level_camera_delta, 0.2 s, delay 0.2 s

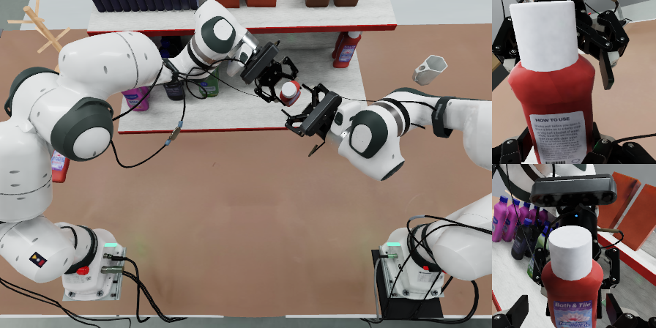R 135 738 497, -57 28 78, 63 -45 63, 89. L 138 774 530, 72 54 -43, -68 47 -56, 65. Camera 1044, 0 93 36, 100 0 0

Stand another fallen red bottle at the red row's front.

R490502514502500501499 L500500500500500500461
